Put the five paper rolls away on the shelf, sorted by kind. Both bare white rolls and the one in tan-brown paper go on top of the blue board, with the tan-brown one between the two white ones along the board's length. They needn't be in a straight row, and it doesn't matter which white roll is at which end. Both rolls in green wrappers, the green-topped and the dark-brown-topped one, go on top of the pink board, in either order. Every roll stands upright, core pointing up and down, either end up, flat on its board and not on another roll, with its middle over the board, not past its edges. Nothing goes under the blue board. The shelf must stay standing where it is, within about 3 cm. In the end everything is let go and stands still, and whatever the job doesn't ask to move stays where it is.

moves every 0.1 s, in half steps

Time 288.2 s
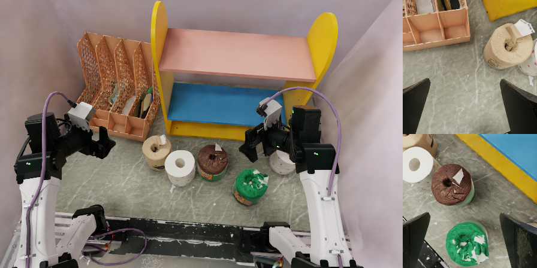C559 R540663344442556559576513563090 L423671349538552576591496458090

R507510489496490498460 L499500514511500519465
R516518477494480494460 L498502528521500537465
R534526471492476495460 L533502534534512552475
R550526470494476494460 L563498535542522557500
R558524470496478500460 L598486523554530556500
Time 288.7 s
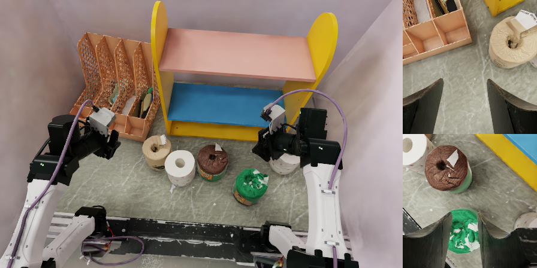C559 R548670341442562552574514566021 L433676351537553576583518447055

R558522470500476506468 L613478513560532550500
R554524472503478514488 L630478500563532541500
R550528476508480519500 L642476493565530533500
R541528479512484525500 L653472478568530521500
R535532481514488529500 L660472470567528511500
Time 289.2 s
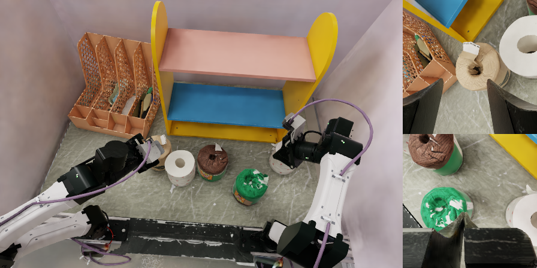C559 R564678338438561550571518568000 L464679343554541574551554433055

R527536482519494533500 L658478464566526503500
R523534488521498535500 L657476460564524495500
R522540494527504534500 L651482458564524491500
R522542502532508532500 L649488457561526487500
R518554503532512532500 L651488452559530485500
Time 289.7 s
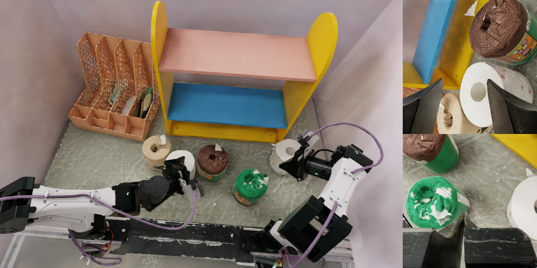C559 R571690335432547556571525566000 L496690332569526567525578443055

R518560505532516530500 L661484450555536484500
R512564503528518528500 L649496457551534486500
R508564501526520526500 L635504462547530488500
R498558500524518522500 L624500468545526487500
R494554498522518520500 L618498471541526485500
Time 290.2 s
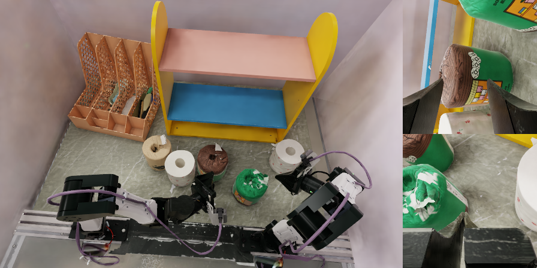C559 R572706331431531566573532561000 L519707325579519559507592461055

R488546497517518519500 L600504476537522485500
R486542495515516517500 L585512480533518487500
R483530493509514517500 L565520485525512492500
R481520491505512518500 L551526488520508494500
R490504497505512514500 L537502489513506491500
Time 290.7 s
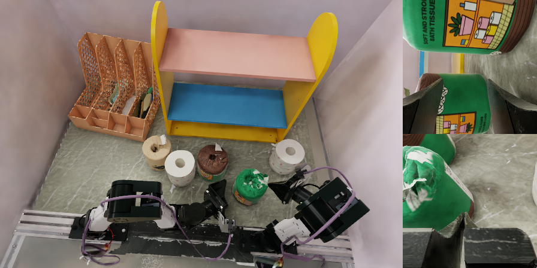C559 R568716328432524569573538557000 L529721324582516555498597475055

R496494502505510512500 L529480490509506487500
R503488508507508510500 L523462490505506486500
R503486508507508510500 L523456488503506484500
R501484508505508510500 L523460490503504486500
R503482508505508510500 L523462490503504486500
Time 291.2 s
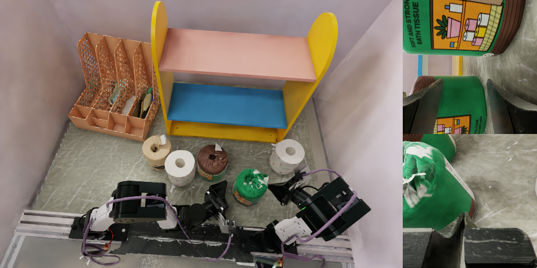C559 R567717327432524570573538557000 L530723324582515555498597476055

R501482508505508510500 L521462490503504486500
R501482508505508510500 L521462490503504486500
R501482508505508510500 L521462490503504486500
R501482508505508510500 L521464490503504488500
R501482508505508510500 L521464490503504488500
R501482508503508510500 L521464490503504488500
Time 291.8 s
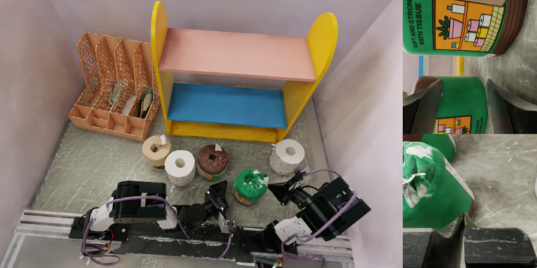C559 R567717327433523570573538557000 L530722324582515555498597477055

R501482508503508510500 L521464490503504488500
R500484506503508510500 L521464490503504488500
R500486506503506508500 L521464490503504488500
R500486504503506508500 L519468491501504488500
R498486504501506508500 L514476493501504490500
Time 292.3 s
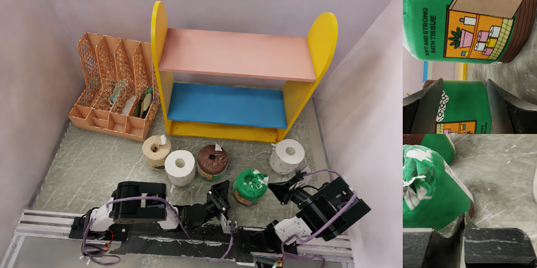C559 R567716328433522571573538557000 L532719323583511554501597478055

R498486504501506508500 L506484496500502494500
R498486504501506508500 L502490498
R498488504501506508500 L502492498
R498488504501506508500 L502492498
R498488502500504506500 L502492498
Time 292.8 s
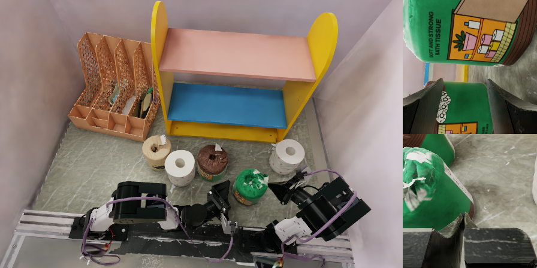C559 R568716328434521572573538556000 L532719323584511553502597478055

R498490502500504506500 L502492500
R498490500500504506500 L502492500
R498490500500504506500 L502492500
R488492501500504506500 L514502497500502502500
R478494504502506506500 L528512494500504506500
R466494497500504506500 L538512493500506506500
R463494495498502504500 L535520491500508506500
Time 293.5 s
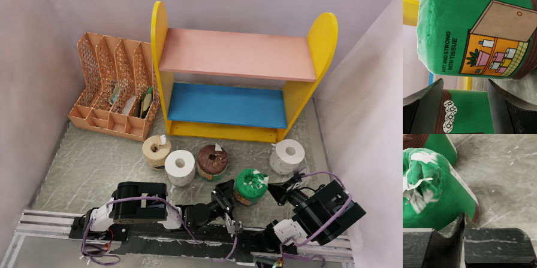C559 R565716327435521573574538555000 L537715323585507553505597478055

R459496483489496509500 L529520488500510504500
R452502470475492518500 L529508482500514500500
R447496466470492528500 L532494477500516496500
R443492462467492535500 L536480475500518494500
R450470476471496538500 L537474483500518496500
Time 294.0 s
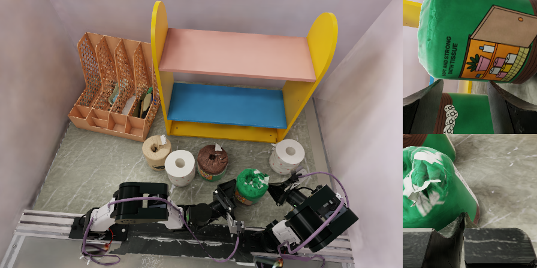C559 R564716328436522574576535555000 L538715323585507553506597479055

R457448491475498544500 L537466491500518500500
R460426501475500546500 L540446499500518500500
R460408507476500548500 L540428501500520502500
R463382517482502548500 L538410503500522502500
R466364527488502547500 L538400505500524504500
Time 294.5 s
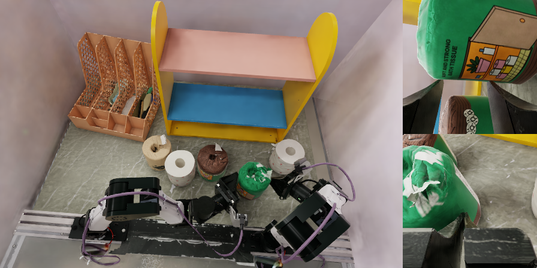C559 R565707331436523573575536555000 L539706328584507555506598479055

R462346531492496547500 L533388510498524504500
R458334533495492544500 L529382512498524506500
R450326530497486544500 L521380510498524506500
R444322526501482542500 L515382509498524506500
R435322521503478540500 L507386508496522506500
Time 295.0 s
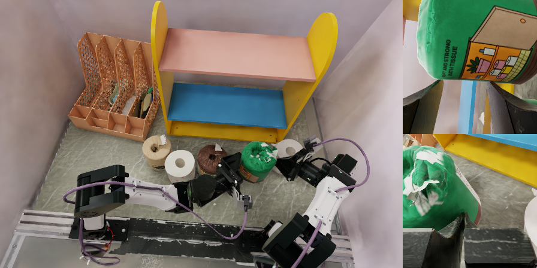C559 R565683340433520571573537558000 L538682336583506555506598480055

R429322517505474538500 L500390506497522508500
R427326516506474532500 L492396505497518510500
R425330516506474526500 L488400503495516510500
R421334518506474524500 L475408510495508512500
R417336522504474522500 L461414517493500515500
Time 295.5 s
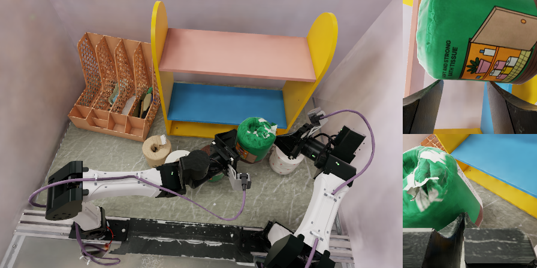C559 R557659347428513568567539564000 L531658343581507559506598480055

R407336521506474520500 L451416518491494515500
R401332522509476517500 L443416520489490515500
R395334522511480519500 L435424519489484515500
R392338524513482519500 L431430521487480515500
R388342525513488519500 L433448521485474517500
